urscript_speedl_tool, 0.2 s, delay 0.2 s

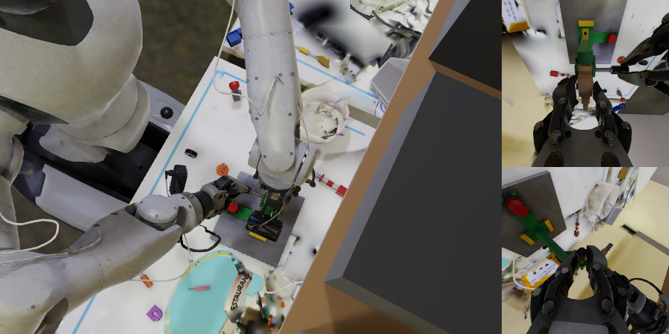R -28 1000 253, 62 63 46, 25 -72 64, 15. L 52 970 242, 0 100 1, -92 0 40, 27. Camera 1199, 0 96 29, 100 0 0

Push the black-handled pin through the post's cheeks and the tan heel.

speedl(in_tool([-0.036, -0.003, 0.011, 0.00, -0.05, 0.00]), a=5) # right
rq_move(255) # right
speedl(in_tool([0.000, 0.000, 0.000, 0.00, 0.00, 0.00]), a=5) # left
rq_move(255) # left
